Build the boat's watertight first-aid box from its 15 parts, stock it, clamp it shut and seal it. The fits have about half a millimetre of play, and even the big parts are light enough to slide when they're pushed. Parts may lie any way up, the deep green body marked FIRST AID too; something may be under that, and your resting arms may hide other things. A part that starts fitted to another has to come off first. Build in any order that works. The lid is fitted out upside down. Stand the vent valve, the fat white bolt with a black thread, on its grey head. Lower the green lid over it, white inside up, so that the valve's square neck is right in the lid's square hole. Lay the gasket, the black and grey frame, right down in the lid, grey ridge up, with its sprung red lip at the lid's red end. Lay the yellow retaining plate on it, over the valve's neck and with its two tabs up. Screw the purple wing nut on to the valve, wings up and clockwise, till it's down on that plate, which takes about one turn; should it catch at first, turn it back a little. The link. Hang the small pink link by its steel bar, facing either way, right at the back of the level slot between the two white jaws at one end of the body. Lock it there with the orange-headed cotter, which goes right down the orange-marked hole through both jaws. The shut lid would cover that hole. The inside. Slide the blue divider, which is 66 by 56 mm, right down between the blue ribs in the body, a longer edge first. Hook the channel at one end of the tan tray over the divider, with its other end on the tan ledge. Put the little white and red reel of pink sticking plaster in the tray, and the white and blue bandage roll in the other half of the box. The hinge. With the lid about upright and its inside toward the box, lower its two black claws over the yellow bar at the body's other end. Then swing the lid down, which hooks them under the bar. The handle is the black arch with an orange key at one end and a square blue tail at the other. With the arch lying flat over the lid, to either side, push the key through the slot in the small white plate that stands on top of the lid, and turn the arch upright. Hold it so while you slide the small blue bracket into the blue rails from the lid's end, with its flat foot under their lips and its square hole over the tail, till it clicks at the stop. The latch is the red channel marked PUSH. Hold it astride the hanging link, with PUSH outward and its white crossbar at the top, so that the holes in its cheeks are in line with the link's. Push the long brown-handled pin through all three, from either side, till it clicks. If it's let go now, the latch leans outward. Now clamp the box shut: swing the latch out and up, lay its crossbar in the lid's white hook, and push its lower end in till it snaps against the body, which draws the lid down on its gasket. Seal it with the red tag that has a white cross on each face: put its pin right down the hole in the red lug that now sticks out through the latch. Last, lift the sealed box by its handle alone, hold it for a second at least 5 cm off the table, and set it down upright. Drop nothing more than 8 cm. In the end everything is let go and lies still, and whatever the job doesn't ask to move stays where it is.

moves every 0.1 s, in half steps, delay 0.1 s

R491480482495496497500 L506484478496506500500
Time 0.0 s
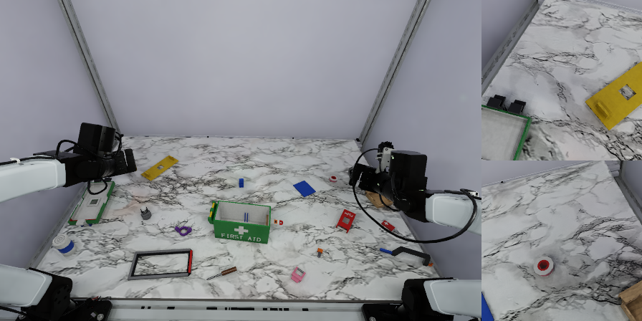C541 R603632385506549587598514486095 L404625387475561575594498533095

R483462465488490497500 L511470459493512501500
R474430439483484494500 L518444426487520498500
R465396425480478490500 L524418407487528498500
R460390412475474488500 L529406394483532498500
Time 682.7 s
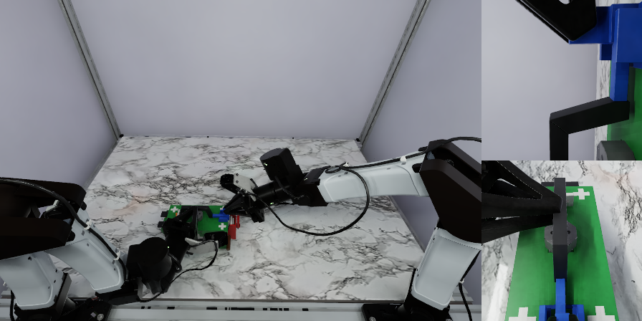C541 R493634349414550500499500600007 L474628348526501597499600499009

R469474496509494509494 L524490492501512494492
R473474496508496511494 L524490492501512494492
R477474498508496511494 L523490493501512494492
R479474497506496510494 L523490493501512494492
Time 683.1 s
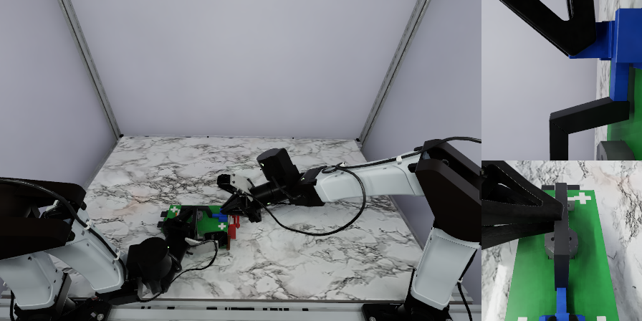C541 R491634349413550500499499600007 L474628348525501597499600499009

R481474498506496510494 L523490493501512494492
R481474498506496510494 L523490493501512494492
R487480500505496507494 L515494496500508496492
R490484502504498506494 L509494500501504498492
R495488506505500504494 L502496501501500498492
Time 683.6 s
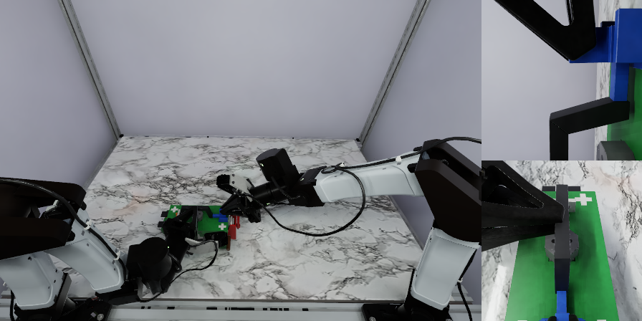C541 R491634349413550500499499600007 L475628348526501597499600499009

R495488506 L504496502
R497492505504500502494 L501498503500498500492
R502498505502502501494 L498498504
R504500506501502498494 L496500503502496501492
R504500506
R504500506
R504500506
R504500506 L496498503
R505500504
R503500504
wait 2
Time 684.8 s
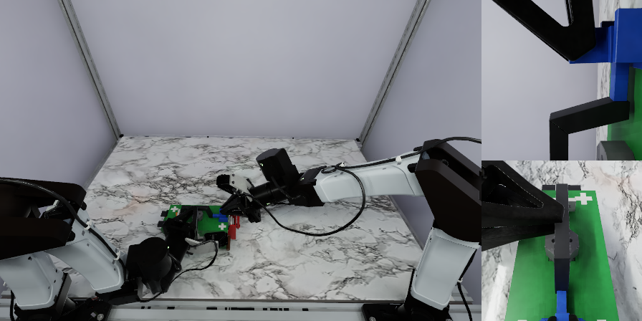C541 R491634349414550500499498600007 L475628348526501597498600500009

hold
hold
hold
hold
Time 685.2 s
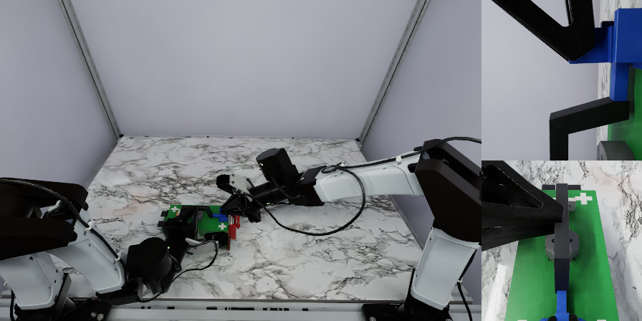C541 R491634349414551500499498600007 L475628348526501597499600500009

R489486495503498508494 L512496494500506496492
R478474490506496516494 L523490489500514491492
R474464490508494520494 L534486485499520488492
R469456494509494522494 L539482483500522487492
R471456495511494523494 L539482483500522487492
R471456495512494521494 L538482485500522487492
R479464499509496518494 L528486489499516488492
R484472501507498517494 L519490493500512491492
R488476503505500513494 L513492495499508493492
R489478504505500513494 L511492496498506495492
R491484505504500511494 L507494499500506496492
R496488505503500508494 L503496499499502497492
R497494505503502508494 L499498502
R500498504502502505494 L497498501498500499492
R501500503500502504494 L495500502
L496500500
L496500500
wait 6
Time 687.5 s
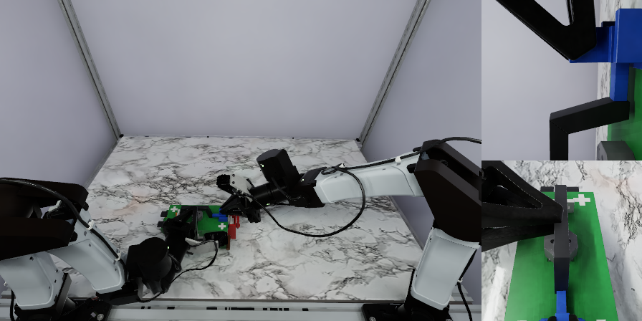C541 R491634349413549500499498600007 L474628348525501597499600500009

hold
hold
hold
hold
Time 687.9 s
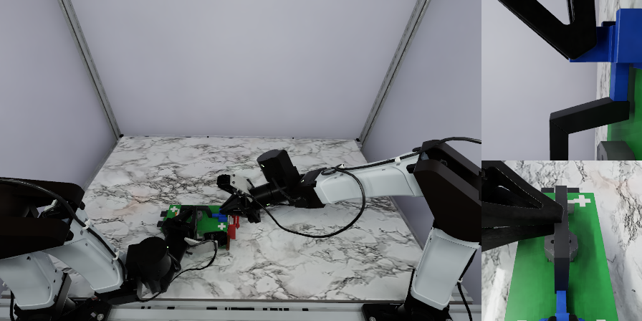C541 R491634349413549500499498600007 L474628348526501597499600499009

hold
hold
R502502501501500498515
R502500501501500498515
R502502501500500500513
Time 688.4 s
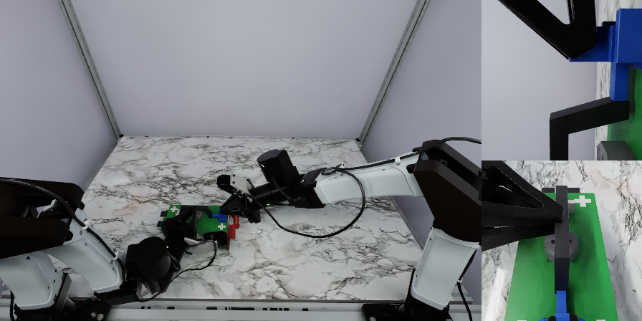C541 R491634349413549500499498600014 L474628348526501596499600499009

hold
hold
R500500496
R500500496
R500500496
R500500496
R500500496
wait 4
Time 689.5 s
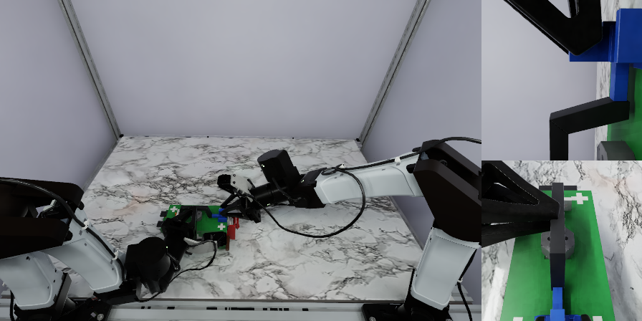C541 R491634350413549501500498600020 L474628348526501596499600499009

hold
R515492496
R532486498499498497500
R557470496
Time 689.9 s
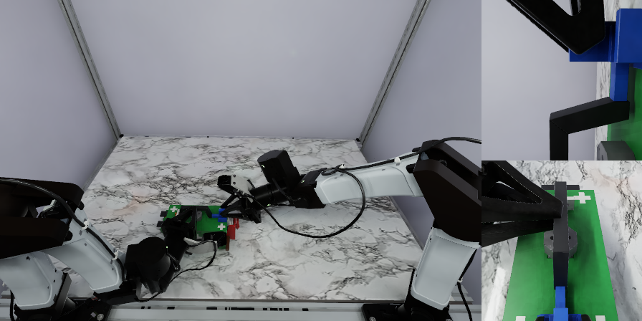C541 R492635349413549500499499600020 L474628348526501596499600499009

R570450498
R559458493
R551468487
R545486484495496496500
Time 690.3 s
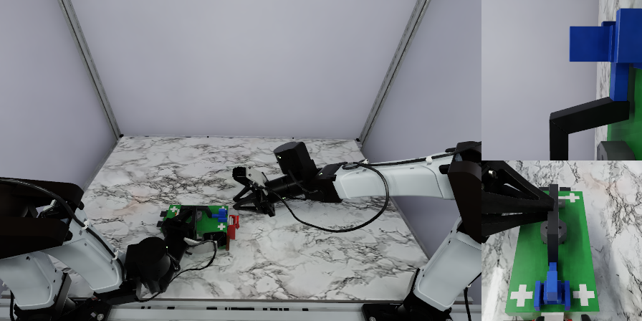C541 R500628351412547502500496600020 L474628348526501596499600499009

R547496485493498492500
R545490489494498495500
R534488490495498496500
R536484489
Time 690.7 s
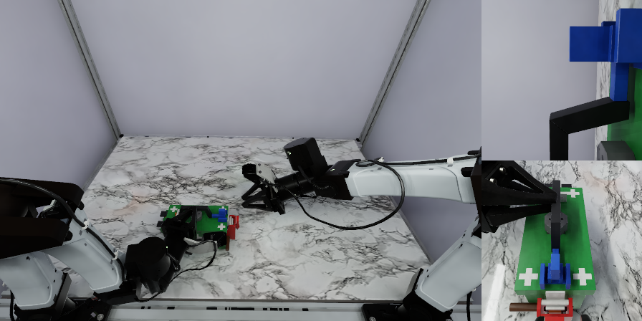C541 R506625350412548501500497600020 L474628348526501596499600499009

R542482491497500496500
R537488493
R524492492
R512502488495498496500
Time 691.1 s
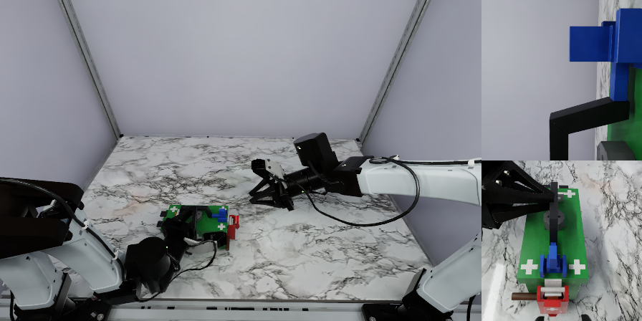C541 R510622350412547502500495600020 L474628348526501596499600499009

R508510488494498495500
R507508490494498495500
R507508490494498495500
R506506492495500496500
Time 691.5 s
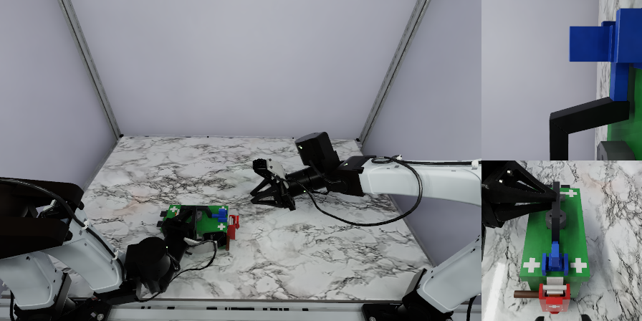C541 R511622350412548501500496600020 L474628348526501596499600499009

R504502495
hold
R500496500
R499496502
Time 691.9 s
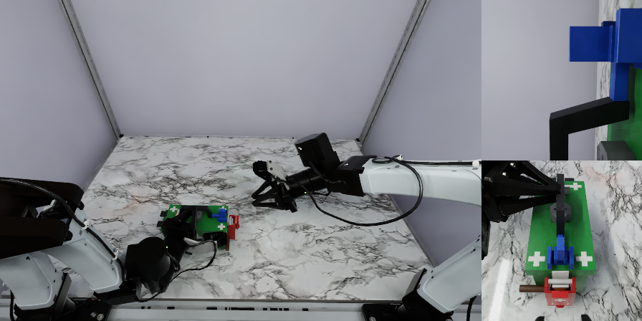C541 R512623349413549500499498600020 L474628348526501596499600499009

R499496502
R499496502
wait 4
R516488503497510496500
R533478505496518494500
R559468506494532488500
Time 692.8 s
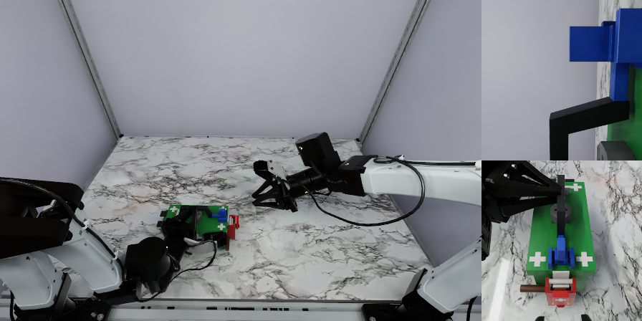C541 R512622349413549501500498600020 L474628348526501596499600499009

R578464509492542485500
R567484508490536484500
R573500504484538481500
R580512500481542480500
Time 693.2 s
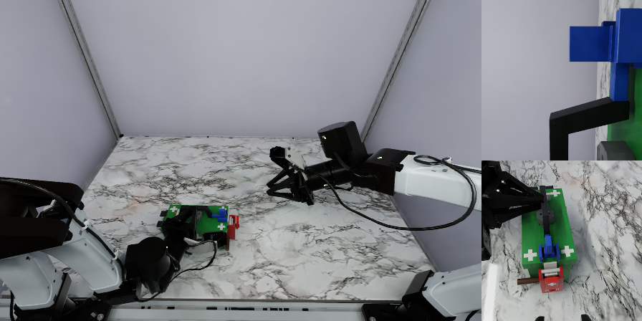C541 R522611349415551515516497599020 L474628348526501596499600499009

R572516501481538480500
R580508496484540481500
R585506494484542481500
R578512495486540482500
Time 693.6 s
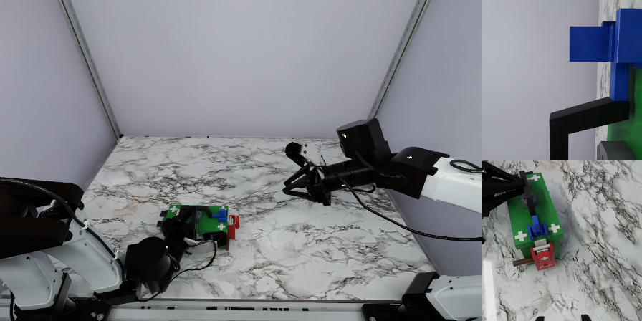C541 R532609347421556525530500595020 L474628348526501596499600499009

R584512491486542482500
R587518489486544482500
R585524490484542481500
R589524485485542484500
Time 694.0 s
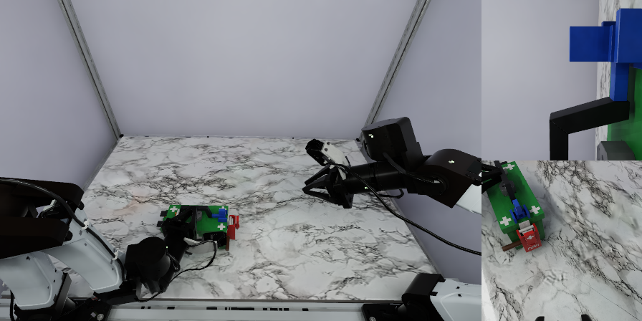C541 R543606345428559537546500589020 L474628348526501596499600499009

R593524482485544484500
R587526484485542484500
R585528481485540484500
R577532484485538484500
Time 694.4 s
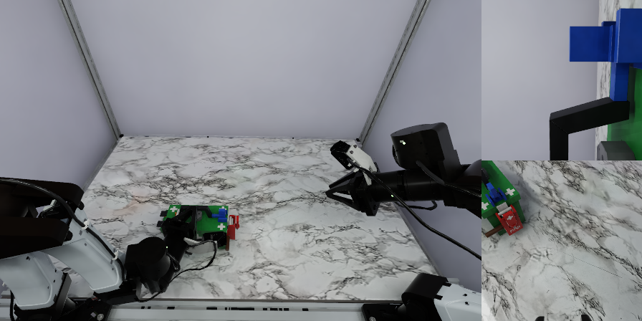C541 R556605341438562547561500580020 L474628348526501596499600499009

R571532485487536485500
R561532489489532486500
R546530496488526488500
R540528499490522489500
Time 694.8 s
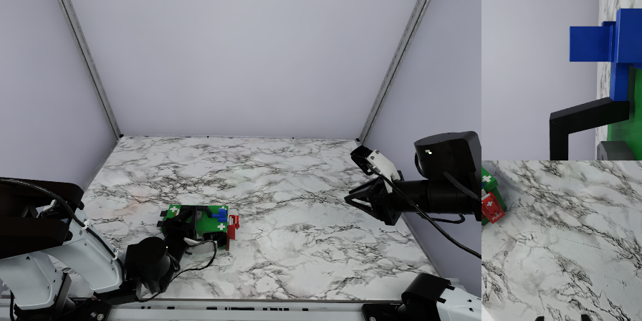C541 R565606337446565554571500571020 L474628348526501596499600499009

R535524501492520489500
R531520499493518492500
R529518500495516493500
R526518501495516493500
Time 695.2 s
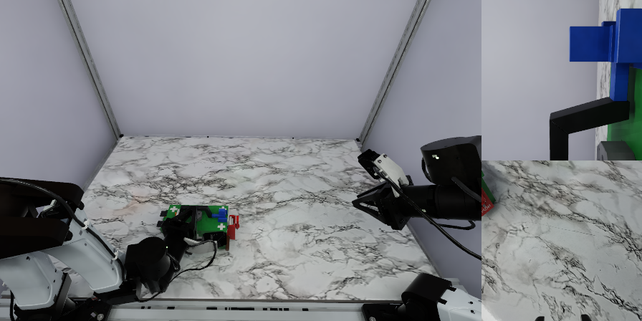C541 R569607335451567556575500566020 L474628348526501596499600499009

R526518501495516493500
R526516501495514493500
R521516503495512493500
R514516507496510494500
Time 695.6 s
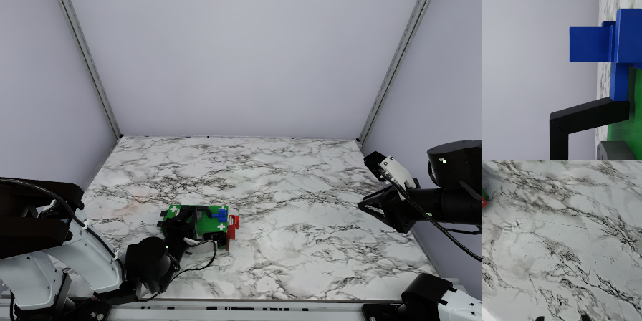C541 R572607334454568557577500563020 L474628348526501596499600499009

R509514509496508494500
R507512508496506494500
R505512509495506496500
R505510509495506496500
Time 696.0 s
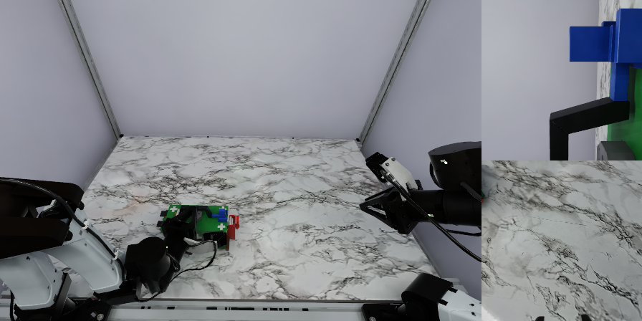C541 R573608334455568558578499562020 L474628348526501596499600499009

R503510508497506496500
R503510508497504496500
R502506505
R501502503
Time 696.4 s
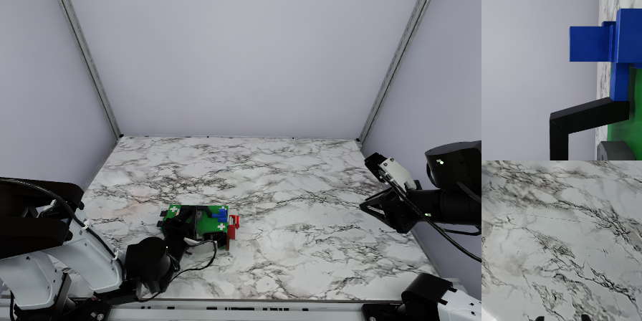C541 R573609335457570558580499560020 L474628348526501596499600499009

hold
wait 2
L500496500501498503492
L500490500500498504492
L500480500
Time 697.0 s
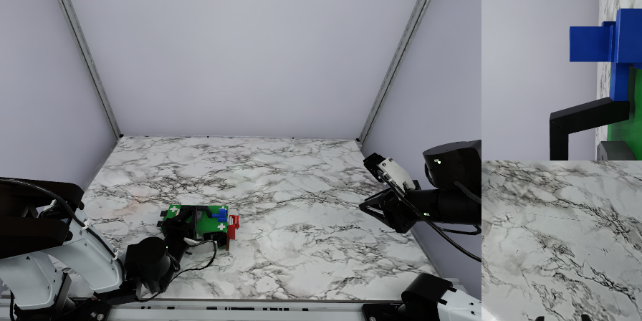C541 R573609335458570558580499560020 L474628348526501596499600499009

L500468500499500506492
L496448500
L496430500
L498418499
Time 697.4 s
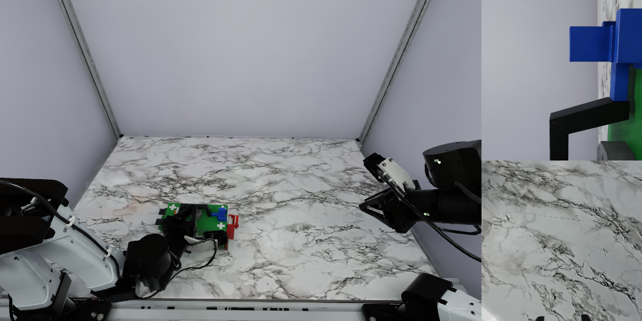C541 R573609335458570558580499560020 L474624348526503596496600498009

L500416500
L497422501500500500492
L497426501500500500492
L497448501
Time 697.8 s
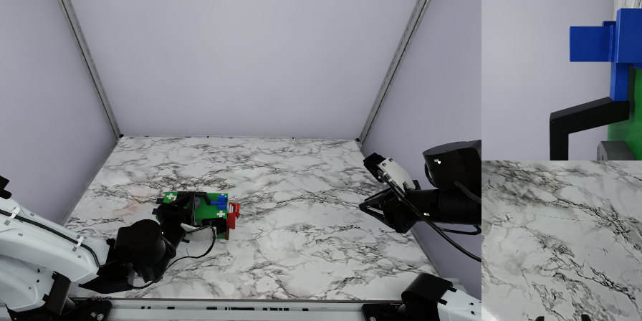C541 R573609335458570558580499560020 L474612348526501596498600499009

L497468501
L497484501
L497488501
L497482501
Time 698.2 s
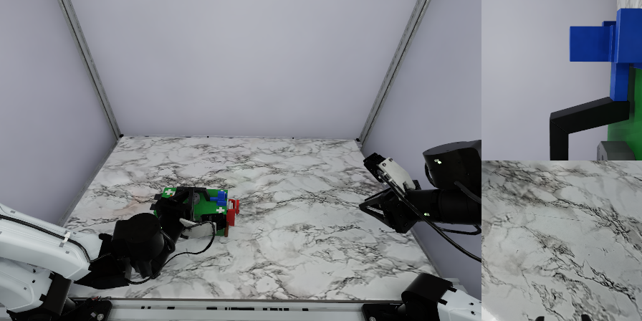C541 R573609335458570558580499560020 L474610348526502596496600499009

L497480501
L497478501501500494492
L497480501502500492492
L499484502501500494492
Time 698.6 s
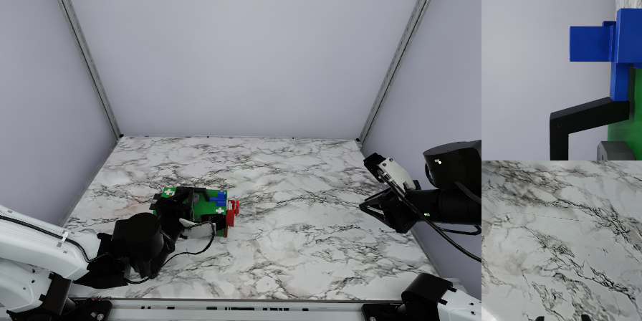C541 R573609335458570558580499560020 L474610348526503596496600498009

L499492502
hold
hold
hold
hold
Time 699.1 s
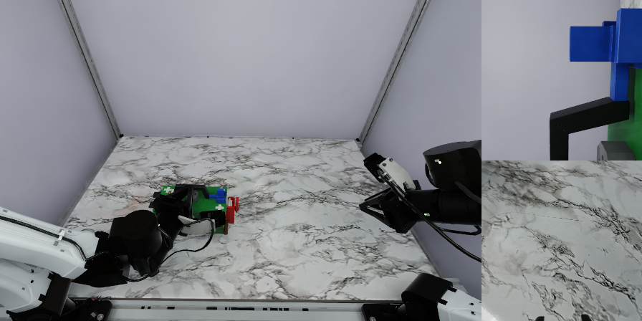C541 R573609335458570558580499560020 L474608348526502597498600499009

hold
hold
hold
hold
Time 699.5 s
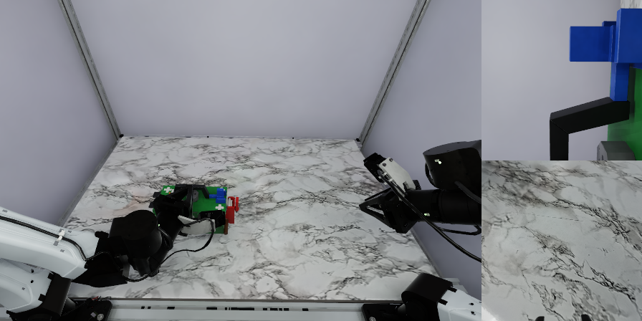C541 R573609335458570558580499560020 L474608348526502597498600499009

hold
hold
hold
hold
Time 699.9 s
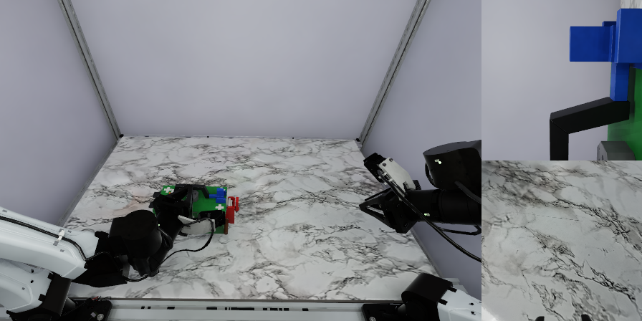C541 R573609335458570558580499560020 L474608348526502597498600499009

hold
hold
hold
L500520500502500496492
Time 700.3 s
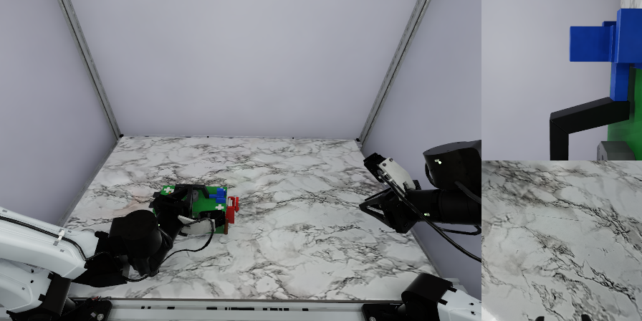C541 R573609335458570558580499560020 L474608348526502597498600499009

L503540499501500494492
L503564499501500494492
L499588497
L493580497
L489568495
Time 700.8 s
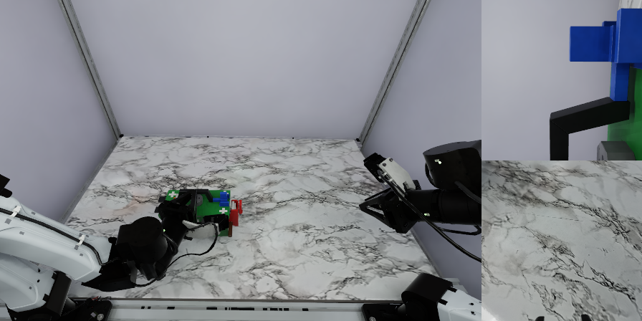C541 R573609335458570558580499560020 L476615348526501597500600499009

L489550495
L489544495
L487548494501502503492
L487548494
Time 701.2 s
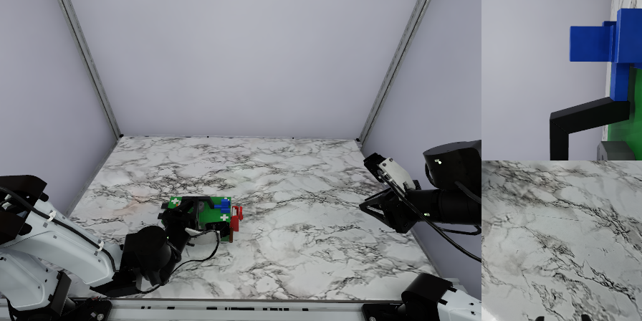C541 R573609335458570558580499560020 L476620349526500597502600499009

L486538493
L486538493
L486538493499500506492
L486538493498500508492
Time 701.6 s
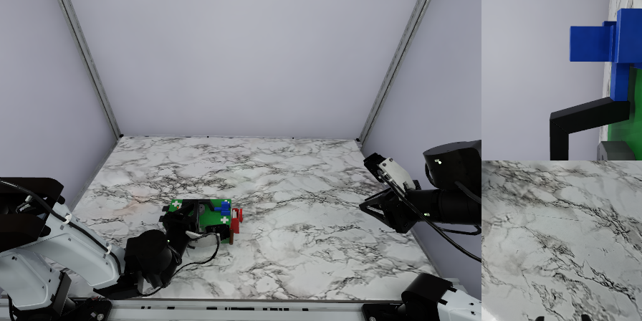C541 R573609335458570558580499560020 L476622349526500597503600500009

L486542493499500511492
L486542493499500511492
L486544493499502511492
L484540492499502511492
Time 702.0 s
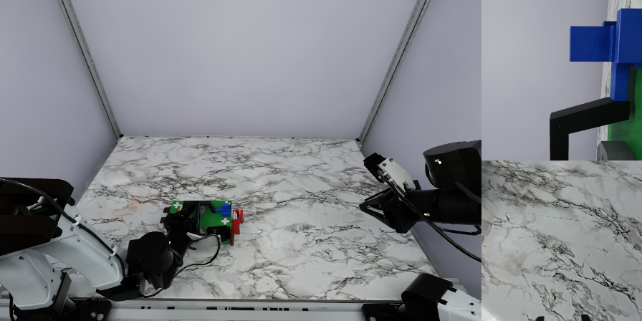C541 R573609335458570558580499560020 L476624349526500597503600499009

L484532492500502509492
L484528492498500508492
L484526492498500508492
L484528492499500511492
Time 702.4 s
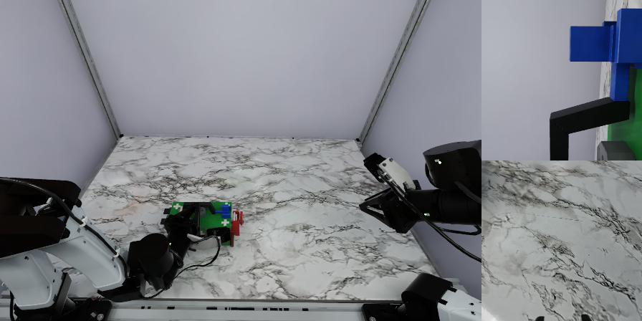C541 R573609335458570558580499560020 L476625349526500597503600499009

L484528492499502511492
L486526493499500511492
L491518496498500508492
L497506496
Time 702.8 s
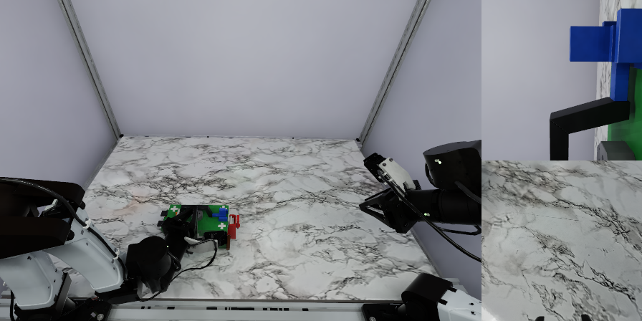C541 R573609335458570558580499560020 L474628348526501597500600499009

L499504497
L499504497
L498504499
L498504499
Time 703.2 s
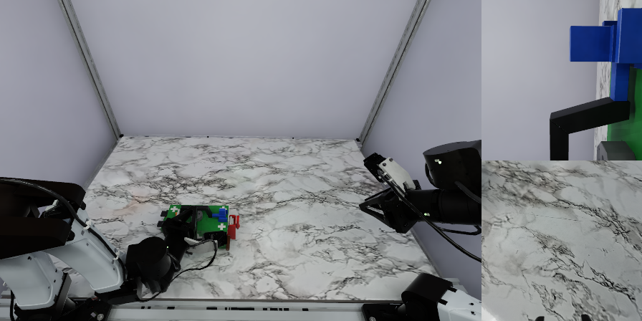C541 R573609335458570558580499560020 L474628348526501597500600499009

L498504499
L498504499
L498504499
L500504500
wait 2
L500504500501500503515
L500504500501500503515
L500504500501500503513
L500508500499500506500
L500512500500500509500
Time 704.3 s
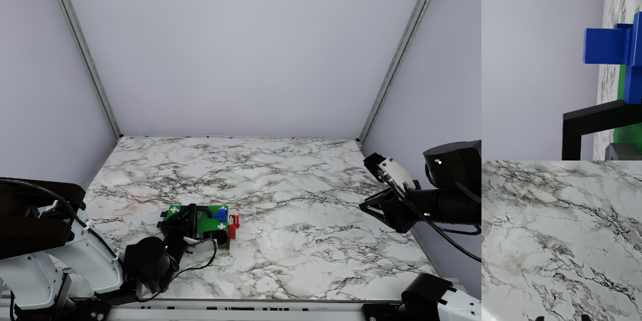C541 R573609335458570558580499560020 L474627348526500597503600499023

L500512500498500508500
L500512500498500508500
L500512500498500508500
L500510500499500506500
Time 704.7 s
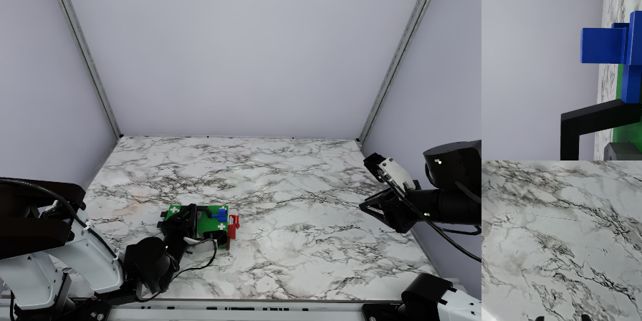C541 R573609335458570558580499560020 L474628348526500597502600499023

L500508500
L500506500
L500506500
L500506500
L500504500
L500504500
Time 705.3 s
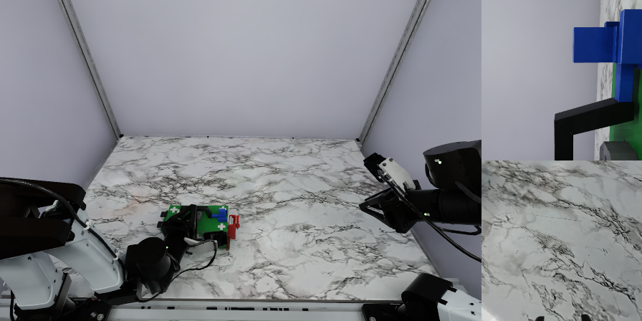C541 R573609335458570558580499560020 L474628348526501597500600499023

hold
hold
hold
hold
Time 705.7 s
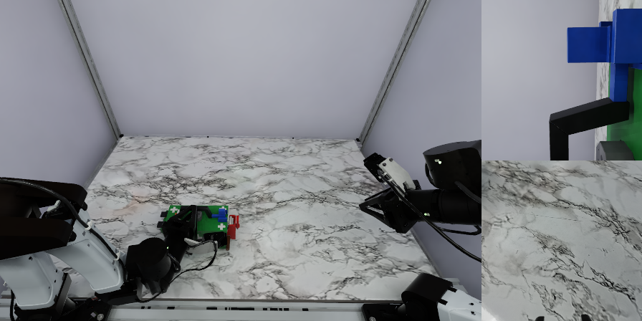C541 R573609335458570558580499560020 L474629348526501597499600499023

hold
L492500479
L487500458
L503474457497510488500
L517442473497516474500
L530406488495522460500
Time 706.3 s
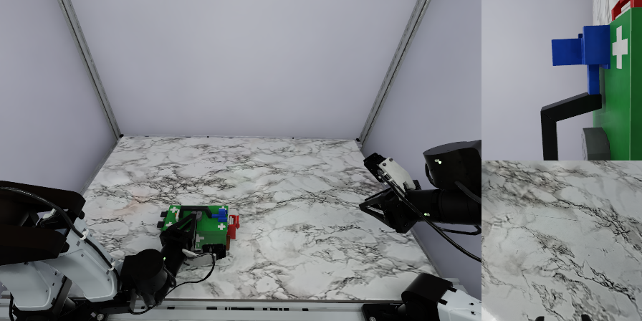C541 R573609335458570558580499560020 L475629342530502595497600499023

L537392491493528454500
L544390488490534455500
L546388487490536455500
L540400499484536459500
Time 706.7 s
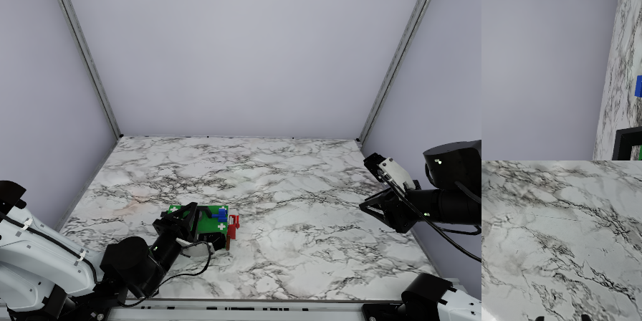C541 R573609335458570558580499560020 L478614340541497591518598496023

L536412513481536462500
L525438532469534467500
L519458543461532470500
L509478542453528473500
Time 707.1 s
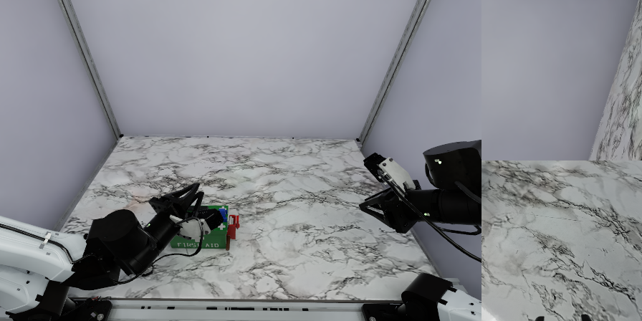C541 R573609335458570558580499560020 L480601344553496585535592482023

L504490538450528476500
L494496526445524476500
L486494520443522475500
L478490509444518473500
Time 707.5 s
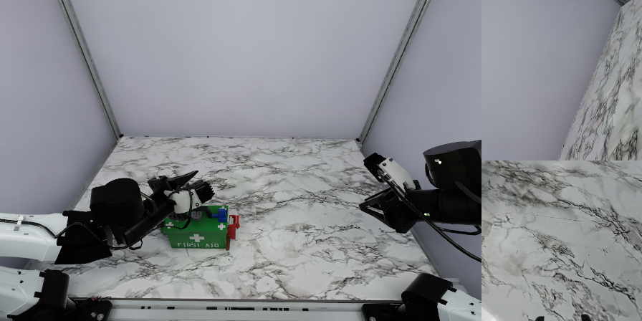C541 R573609335458570558580499560020 L478601351558509581540583462023

L473490505442514472500
L468490498442512472500
L465490494442508472500
L461488488442506472500
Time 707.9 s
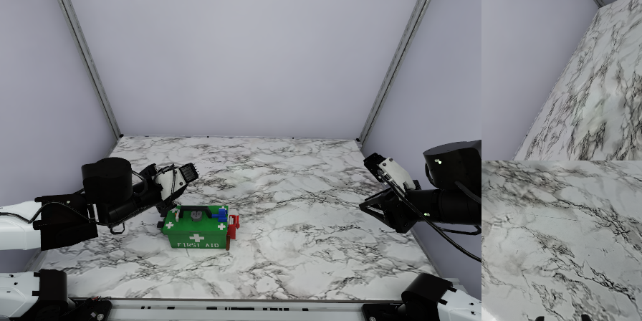C541 R573609335458570558580499560020 L472601354562523575546566441023

L459488483444504473500
L456488477444502473500
L454488471444498473500
L444492469446490479500
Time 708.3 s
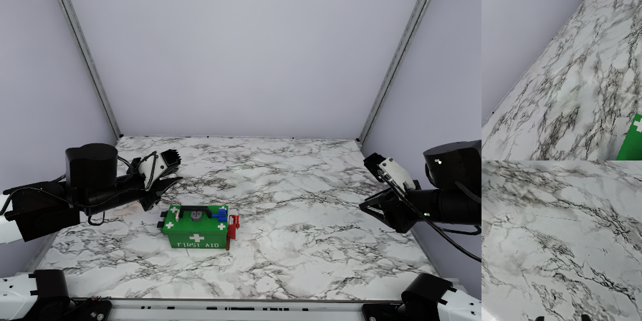C541 R573609335458570558580499560020 L465602354564535568553544427023

L435496469448484484500
L423502467450476489500
L416508466452470495500
L413512460453468497500
